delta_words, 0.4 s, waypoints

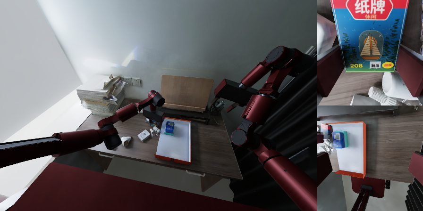R 331 394 427, -23 96 16, 95 26 -18, 92. L -37 686 543, 0 100 0, 89 0 -46, 55. Base. Head 10 42. Camera 704, 0 67 74, 100 0 0

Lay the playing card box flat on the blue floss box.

R right 0 tipaway 0 L right 20 up 80 near 21 tipaway 0 close 8 B500500500
